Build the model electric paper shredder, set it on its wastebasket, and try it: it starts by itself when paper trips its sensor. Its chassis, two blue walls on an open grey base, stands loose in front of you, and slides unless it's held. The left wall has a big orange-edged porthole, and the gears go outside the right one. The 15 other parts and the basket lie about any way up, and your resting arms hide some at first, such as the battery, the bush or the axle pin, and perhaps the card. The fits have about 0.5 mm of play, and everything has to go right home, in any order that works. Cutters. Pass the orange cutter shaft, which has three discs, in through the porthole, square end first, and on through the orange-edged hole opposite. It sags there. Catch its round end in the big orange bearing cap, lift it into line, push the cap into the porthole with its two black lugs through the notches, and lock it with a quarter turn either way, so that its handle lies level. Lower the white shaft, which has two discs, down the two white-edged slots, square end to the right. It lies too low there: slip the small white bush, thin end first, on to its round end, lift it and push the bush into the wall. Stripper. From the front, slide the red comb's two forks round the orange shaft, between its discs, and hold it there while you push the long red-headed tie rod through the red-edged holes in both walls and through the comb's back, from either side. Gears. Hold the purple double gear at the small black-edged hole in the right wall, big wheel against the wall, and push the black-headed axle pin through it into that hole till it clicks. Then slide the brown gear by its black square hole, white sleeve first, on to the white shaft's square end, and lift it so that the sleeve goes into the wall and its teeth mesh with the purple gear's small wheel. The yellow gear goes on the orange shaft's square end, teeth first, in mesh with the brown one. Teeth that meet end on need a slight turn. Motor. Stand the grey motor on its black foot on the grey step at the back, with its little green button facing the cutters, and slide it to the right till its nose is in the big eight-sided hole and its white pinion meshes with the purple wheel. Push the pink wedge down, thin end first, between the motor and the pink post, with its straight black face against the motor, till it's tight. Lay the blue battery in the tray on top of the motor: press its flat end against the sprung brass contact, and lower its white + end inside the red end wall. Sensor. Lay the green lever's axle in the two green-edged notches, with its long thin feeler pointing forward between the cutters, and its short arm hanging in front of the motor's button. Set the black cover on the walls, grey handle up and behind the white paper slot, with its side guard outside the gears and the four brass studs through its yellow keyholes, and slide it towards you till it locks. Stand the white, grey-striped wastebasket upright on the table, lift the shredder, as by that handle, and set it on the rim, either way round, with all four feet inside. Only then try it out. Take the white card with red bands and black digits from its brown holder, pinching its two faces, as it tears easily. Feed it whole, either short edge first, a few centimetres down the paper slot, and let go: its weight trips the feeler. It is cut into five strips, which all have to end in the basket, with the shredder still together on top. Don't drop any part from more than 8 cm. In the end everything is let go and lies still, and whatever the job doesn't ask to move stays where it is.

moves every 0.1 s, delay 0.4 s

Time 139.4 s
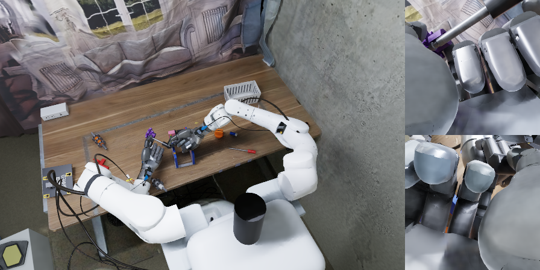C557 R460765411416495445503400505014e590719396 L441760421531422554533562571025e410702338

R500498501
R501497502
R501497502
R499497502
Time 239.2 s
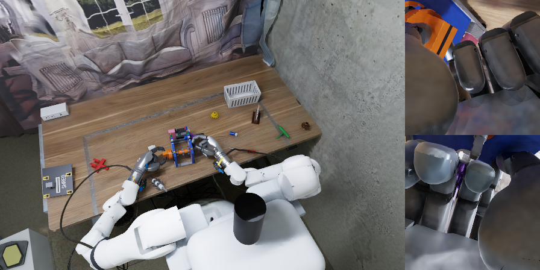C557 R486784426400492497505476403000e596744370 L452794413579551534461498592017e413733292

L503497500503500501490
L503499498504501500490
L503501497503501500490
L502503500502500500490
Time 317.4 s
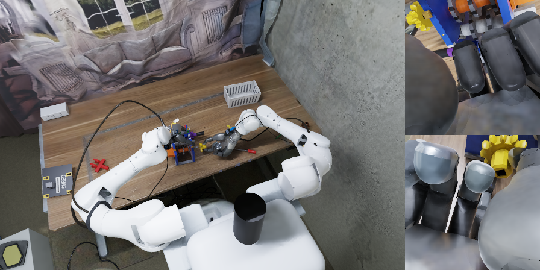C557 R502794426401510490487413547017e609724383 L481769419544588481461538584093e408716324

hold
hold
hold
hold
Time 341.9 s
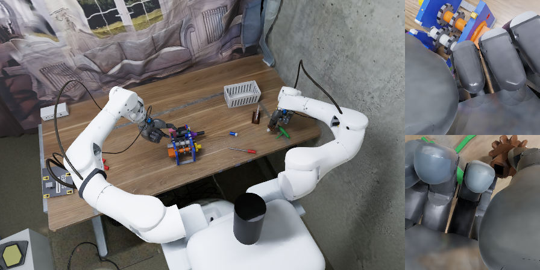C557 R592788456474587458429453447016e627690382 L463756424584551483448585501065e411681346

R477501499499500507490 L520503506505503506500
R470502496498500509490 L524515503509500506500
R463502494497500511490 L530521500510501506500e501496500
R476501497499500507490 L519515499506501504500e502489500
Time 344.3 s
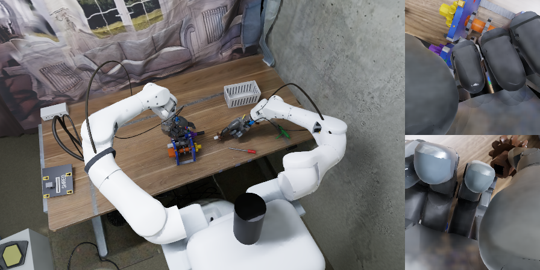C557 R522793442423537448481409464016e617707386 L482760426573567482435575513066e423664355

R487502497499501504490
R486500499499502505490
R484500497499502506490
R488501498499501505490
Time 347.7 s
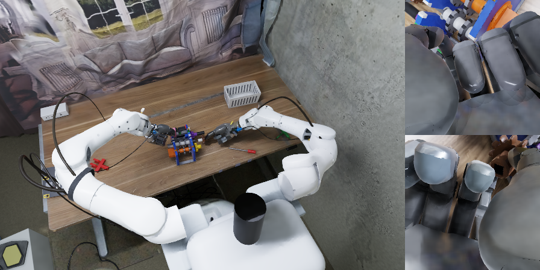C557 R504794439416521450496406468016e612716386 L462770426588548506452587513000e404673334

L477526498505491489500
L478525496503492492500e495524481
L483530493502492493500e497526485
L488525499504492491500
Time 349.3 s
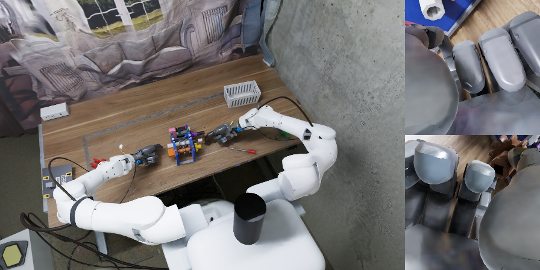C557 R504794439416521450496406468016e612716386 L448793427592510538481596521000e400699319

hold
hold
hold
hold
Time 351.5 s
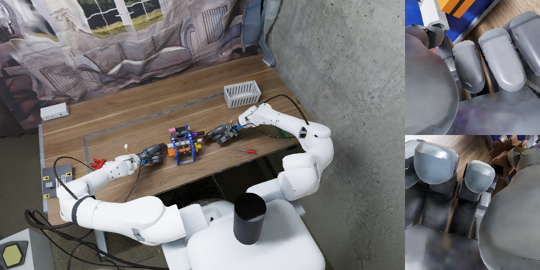C557 R503794438418514445497402479016e607716390 L453794428592508538483596521000e401700321

R500501503488501496490
R501501503487501496490
R501501503487500496490
R501501503487500496490
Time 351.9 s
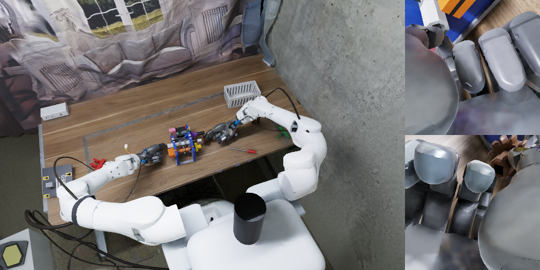C557 R503794438419508442493400497016e598715395 L453794428592508538483596521000e401700321

R502501503488501496490
R503501503488501495490
R503502503493501497490
R502502504498501498490
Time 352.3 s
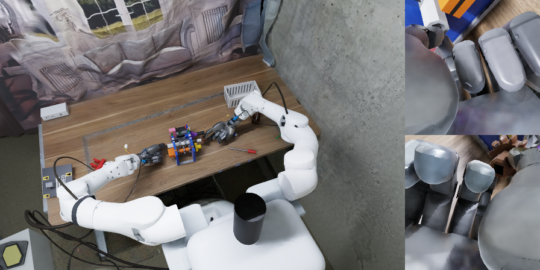C557 R503794438419500441488402515016e585713400 L453794428592508538483596521000e401700321

R503502502
hold
hold
hold
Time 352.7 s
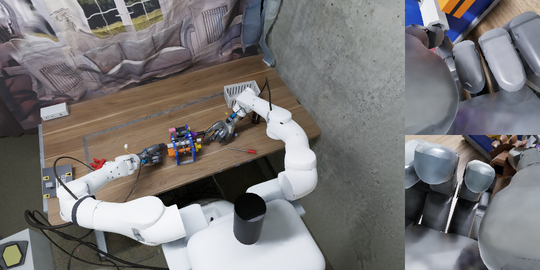C557 R504794439419497442485404525016e574712402 L453794428592508538483596521000e401700321

hold
R499500500
R498500500
R497500499500501499490
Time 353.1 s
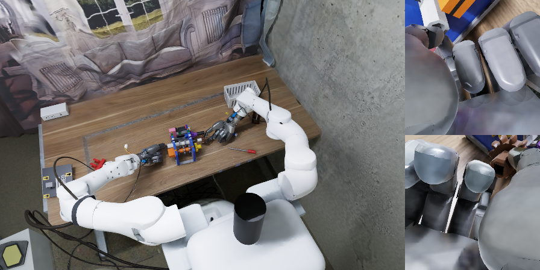C557 R503794439419498442485404525016e573712402 L453794428592508538483596521000e401700321

R497499499
R496499498
R495500498
R495501498
R494500497
R494500498
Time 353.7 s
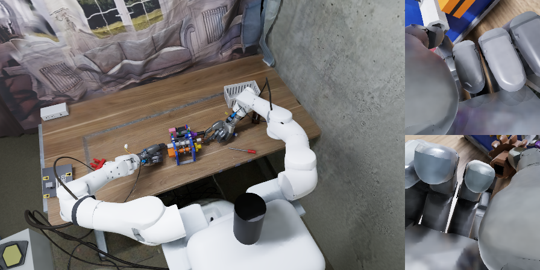C557 R502794439418498443484405525016e574712402 L453794428592508538483596521000e401700321

R494500498
R495500498
R494500497
R500500500
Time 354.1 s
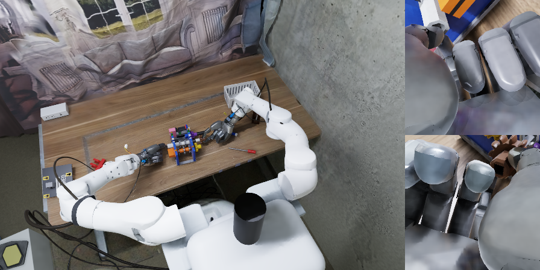C557 R500794438418498443484405525016e573712402 L453794428592508538483596521000e401700321

R500500500
hold
hold
R498500499
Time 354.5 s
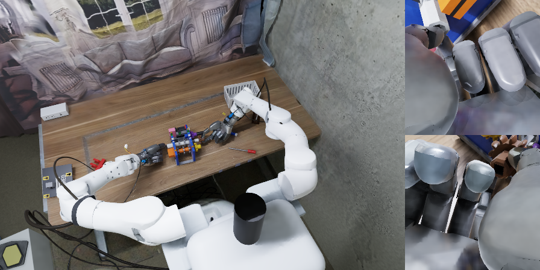C557 R500794438418498443484405526016e573712402 L453794428592508538483596521000e401700321

R496500499
R495500499
R495500498e503500500
R496500498e504500500
R500500500
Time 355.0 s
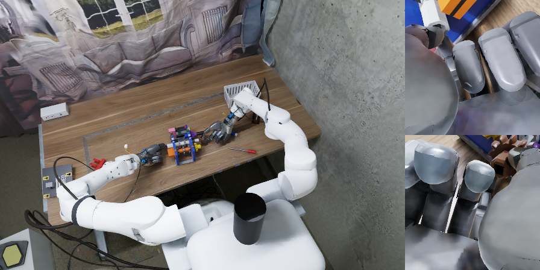C557 R500794438418498443484405526016e572712402 L453794428592508538483596521000e401700321

hold
hold
hold
hold
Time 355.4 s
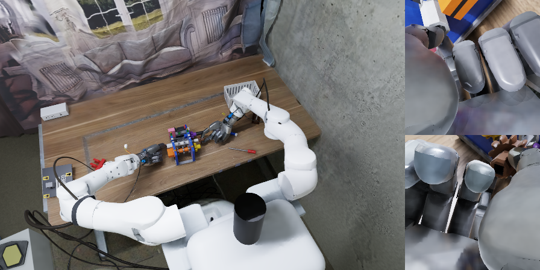C557 R499794438418498443484405526016e572712402 L453794428592508538483596522000e401700321

R501499499
R502498498
R503498498
R505498498
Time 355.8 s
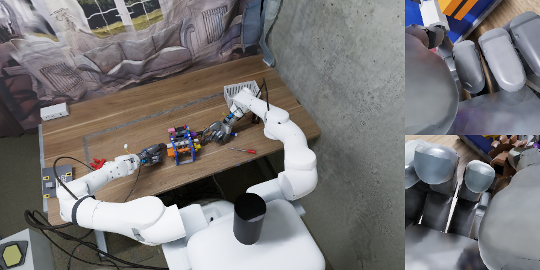C557 R499794438418498443484405525016e572712402 L453794428592508538483596522000e401700321

R503499499
hold
R499500500
R498500499
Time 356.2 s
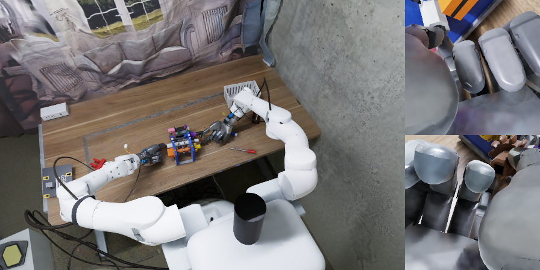C557 R500793438418498442484405525016e573712402 L453794428592508538483596522000e401700321

R498500499
R497500499
R496500498
R495500498
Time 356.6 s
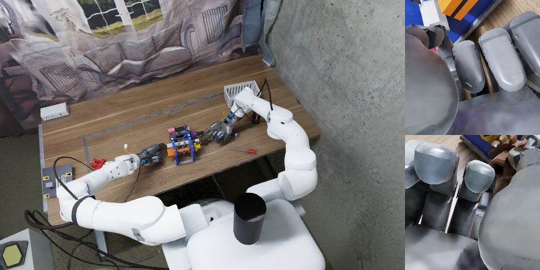C557 R500793438418499442484405525016e575712402 L453794428592508538483596522000e401700321

R494499497
R500500500
R500500500500500500490
hold
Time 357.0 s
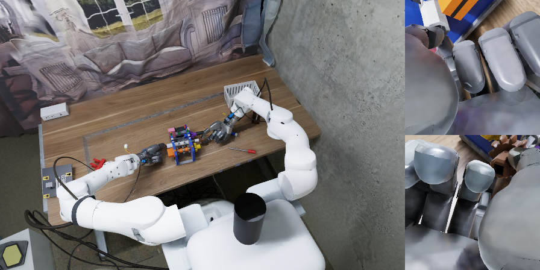C557 R500794438418499443483405525016e574712402 L453794428592508538483596522000e401700321

hold
hold
R499498498
R498497497498501501490
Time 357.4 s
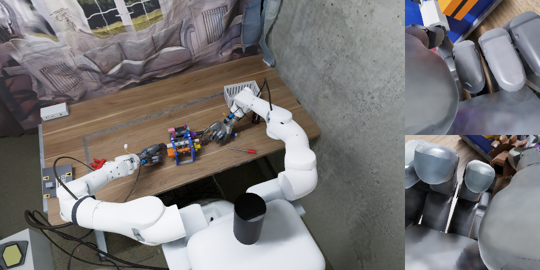C557 R500794438418500443483405525016e574712402 L453794428592508538483596522000e401700321

R497498498
R498500499
R497500498
R496500498
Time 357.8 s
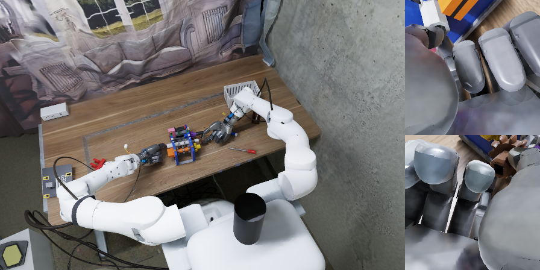C557 R499793437418499443484405526016e575712402 L453794428592508538483596522000e401700321

R495500499
R494501499
R495500498
R500500500500500500490
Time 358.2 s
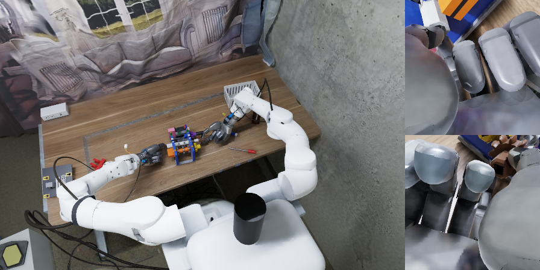C557 R499794437417499444484405526016e574712402 L453794428592508538483596522000e401700321

hold
hold
hold
hold
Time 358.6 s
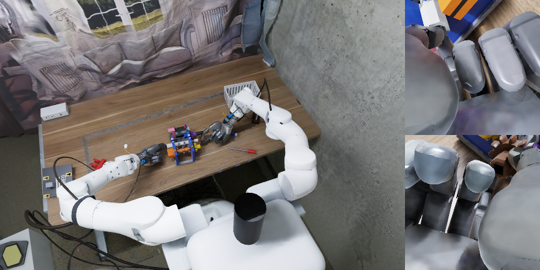C557 R499794438417499444484405526016e574712402 L453794428592508538483596521000e401700321

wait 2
R500500500503500501490
R500500501506500502490
R499500499505500502490
R499501499504500501490
R498500498501500500490
R498500497498500500490
R498499499495500499490
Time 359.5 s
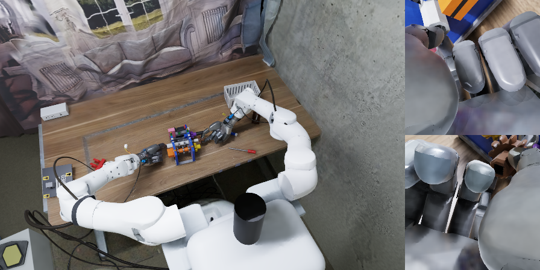C557 R499794438417501444485403521016e578713402 L453794428592508538483596522000e401700321

R498499500493499498490
R499500502493500498490
R503503506494501497490
R505505505496501497490
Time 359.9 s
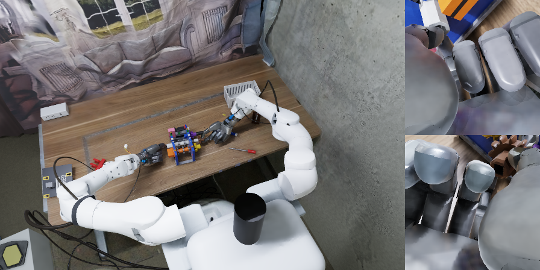C557 R498794437417498444485404525016e575713401 L453794428592508538483596522000e401700321

R505505505498501497490
R507503504
R504500502502501499490
R503500502505500501490
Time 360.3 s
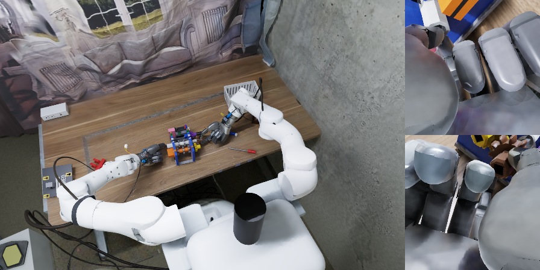C557 R497793437418495443484407532016e564712402 L453794428592508538483596521000e401700321

R503500502507500502490e554498506
R502499498505499501490
R500500498
hold
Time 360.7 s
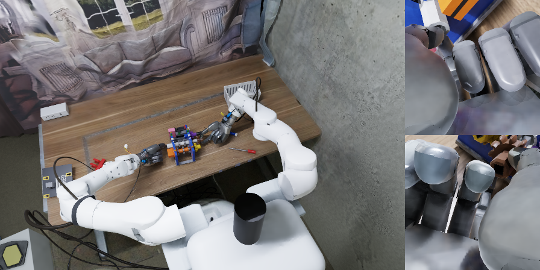C557 R498794438417497445483406530016e563711401 L453794428592508538483596522000e401700321

R502501502
R502501502
R502501501
hold
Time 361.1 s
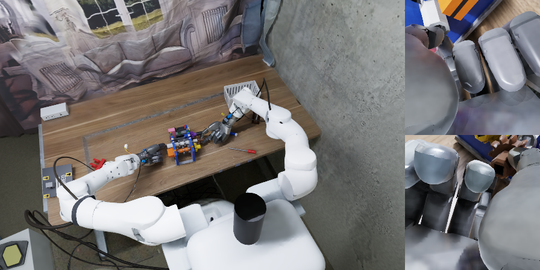C557 R498794437418498443484405526016e573711403 L453794428592508538483596522000e401700321

hold
hold
R499500501
R497500500500499501490
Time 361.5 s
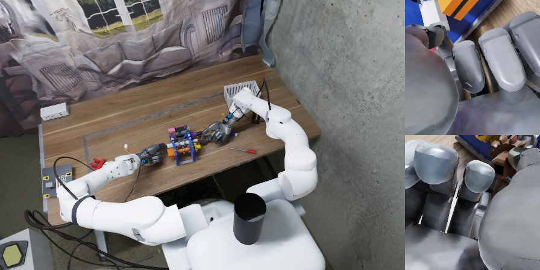C557 R498794437417499444484405526016e573711403 L453794428592508538483596522000e401700321

R497499499
R499500500
hold
hold
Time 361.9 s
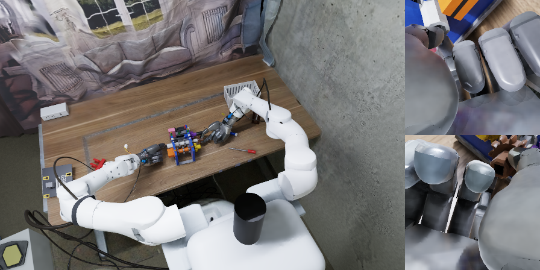C557 R498794438418498443484405526016e573711403 L453794428592508538483596522000e401700321

hold
hold
hold
hold
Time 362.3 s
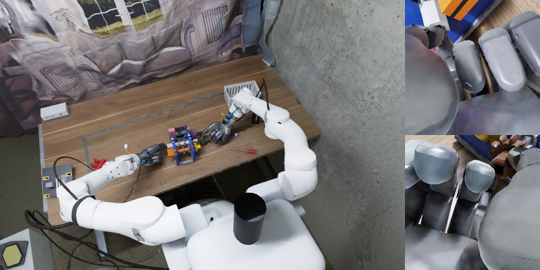C557 R498794438418498443484405526016e573711402 L453794428592508538483596522000e401700321

R499499500502500501490
R499499500505500502490
R500498499506500502490
R499498498506500502490
R498498498506500503490
R498498499506500503490
R499499499506500502490
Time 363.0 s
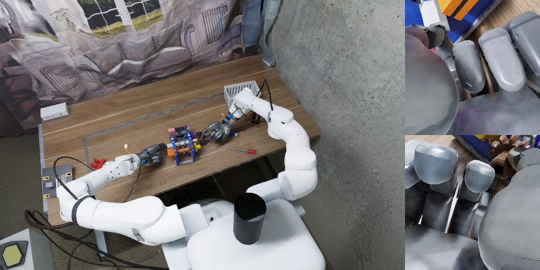C557 R498794438418500443485403521016e577712402 L453794428592508538483596522000e401700321

R499498499506500502490
R499498499506500502490
R499499499506500502490
R499499499506500502490
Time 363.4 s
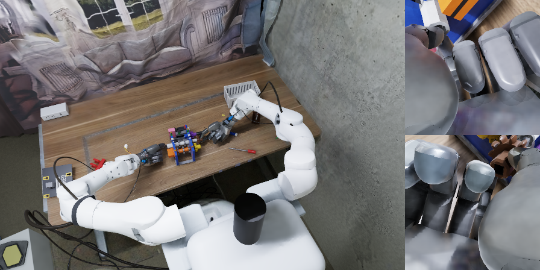C557 R497793438418502443488401513016e585713400 L453794428592508538483596522000e401700321

R500499499506501502490
R500498500507501502490
R500499499507500502490
R498499499504500501490
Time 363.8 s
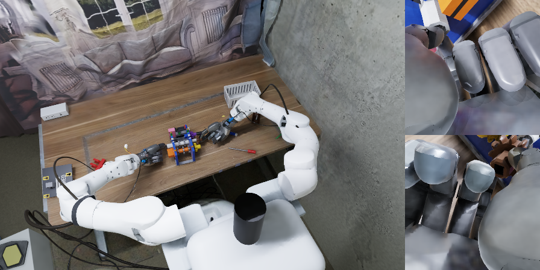C557 R497793437418505443491401504016e591714398 L453794428592508538483596522000e401700321

R496499498
R496499499
R495499499
R496500499
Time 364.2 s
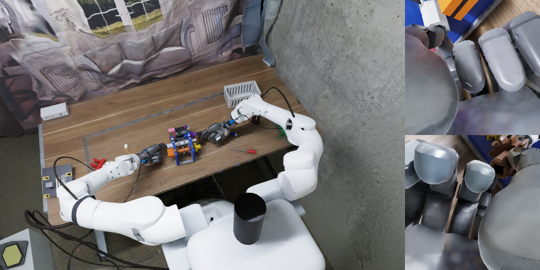C557 R496793437418508444493400496016e596715396 L453794428592508538483596522000e401700321

R495500499
R495500499
R496500499
R496499499
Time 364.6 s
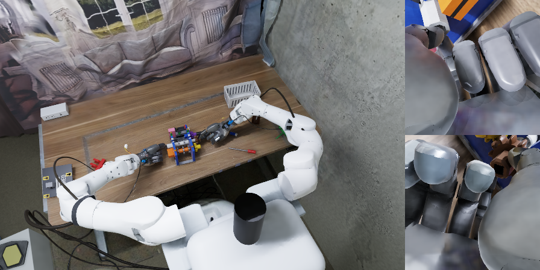C557 R495793437418508444493400496016e595715396 L453794428592508538483596522000e401700321

R496499498
R495499498
R495500499
R497500499
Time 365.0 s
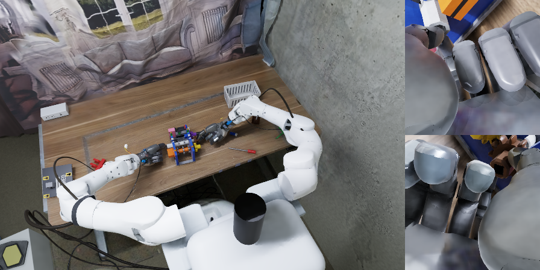C557 R493793437418508444493400496016e595716396 L453794428592508538483596522000e401700321

R498499499
R500500500
hold
hold
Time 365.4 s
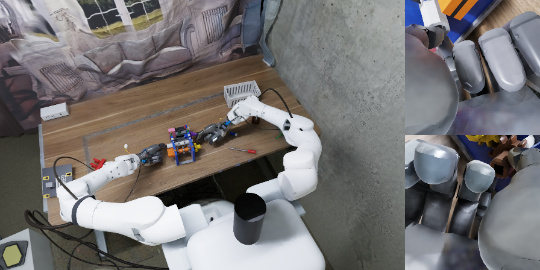C557 R492793436418508444493400496016e594716396 L453794428592508538483596521000e401700321

hold
R500500500500500500518
R500500500500500500518
R500500500500500500513
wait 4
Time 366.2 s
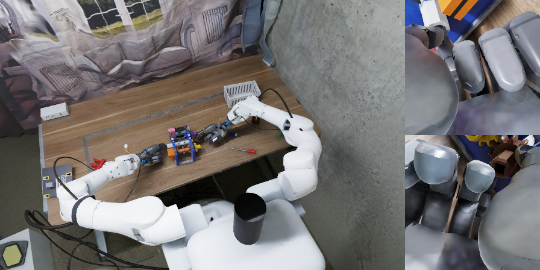C557 R492793436418508444493400496028e594716396 L453794428592508538483596522000e401700321

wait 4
R504499501
R509499503
R508500503
R509501504
R509501504
R511501505
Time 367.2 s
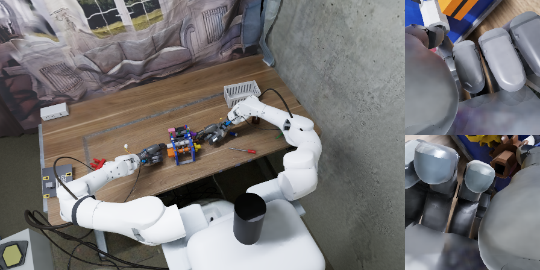C557 R493793436418507444493400497029e595716396 L453794428592508538483596522000e401700321

R510501504
R509501504
R509501504
R507501503
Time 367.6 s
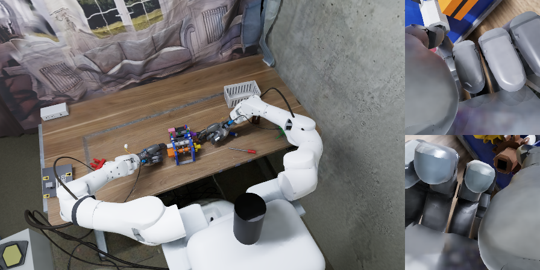C557 R496792437418507444494400497029e596715396 L453794428592508538483596522000e401700321

R505502503
R503501501
R502501501
R502501501
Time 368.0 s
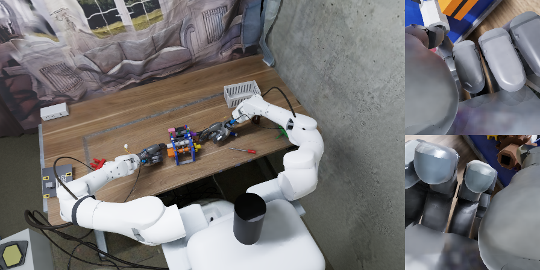C557 R498792438418507444493400497029e597715396 L453794428592508538483596522000e401700321

R502502501
R502501501
R501501501
hold
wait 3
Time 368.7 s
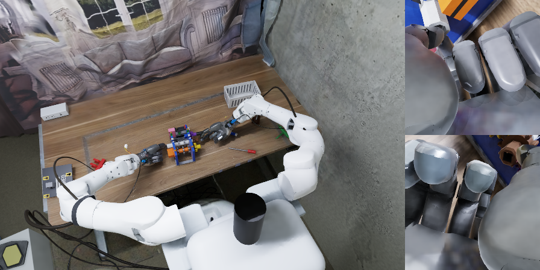C557 R499792438418508444493400496029e597714396 L453794428592508538483596522000e400700320

R500500500500500500506 L489498497500500501500
R500500500500500500506 L479495495
R512501498504499498500 L474483494502503508500
R525502495508499495500 L476472495503506514500
R520502496506499496500 L485475500503504509500
R520500493508498496500 L486479501503504510500
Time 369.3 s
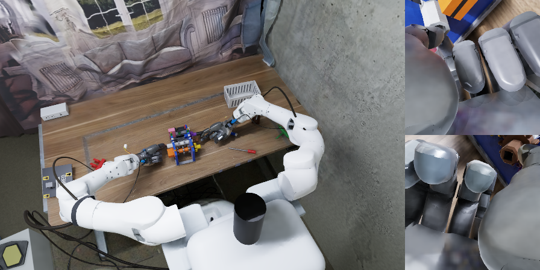C557 R499793439418508444493400496034e599714396 L451793427593508537483596522000e400698319

R527501492513497493500 L485486496503506514500
R524501494510498494500 L488487498503504510500
R519500491510497494500 L487489499503505510500
R524501492514497492500 L485493495503507514500
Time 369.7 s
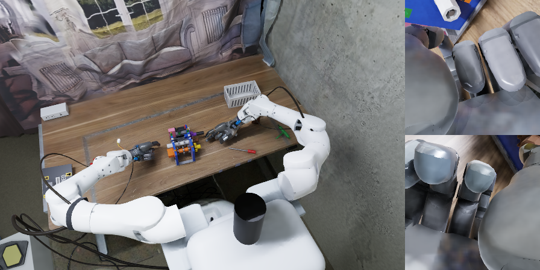C557 R507793437419519444487402486034e606712393 L445785425593521530470592527000e397692315

R530501493517497490500 L482491496504508517500
R527501490516496491500 L483491496504508517500
R525500489516496491500 L483493495504508516500
R526502490516496491500 L483495495504508516500
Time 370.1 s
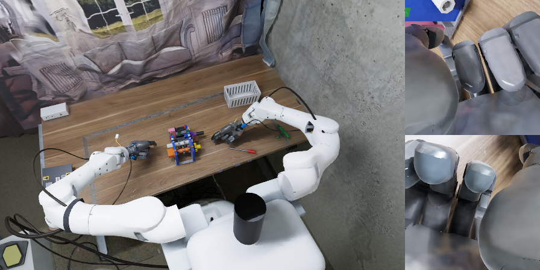C557 R518795436424538447476408468034e616707388 L440782423590537522457584534000e396688313

R524501489516496491500 L483497495504508516500
R524502489516497490500 L484497495504509517500
R525503488516497490500 L484498494504509517500
R525504487515496490500 L485499494503508516500
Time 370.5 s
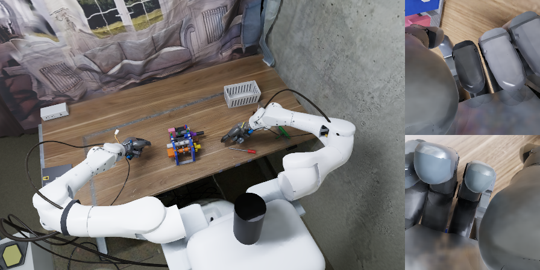C557 R530795434433560456467423446034e625701381 L434780421581556514444570545000e396684310

R526504487515496490500 L485500494503508515500
R526504487515496490500 L485501494503509516500
R530504488517497490500 L484502493503509516500
R536504489519497488500e515509463 L485502493503509516500
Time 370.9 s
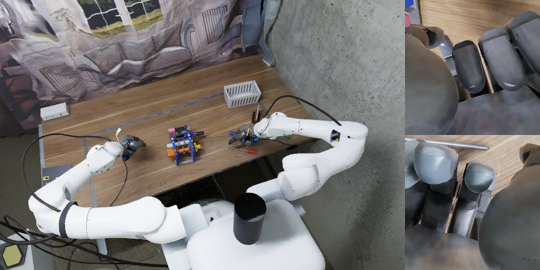C557 R540795433445578471459444428034e631698374 L428779419567574507436552557000e395682307

R544504487522496486500e516505459 L485503493503509515500
R548504485523496485500e517501458 L486504492503510515500
R553504483523496485500e517494458 L486505492502509514500
R557505482522496486500e518496453 L488504492502507512500
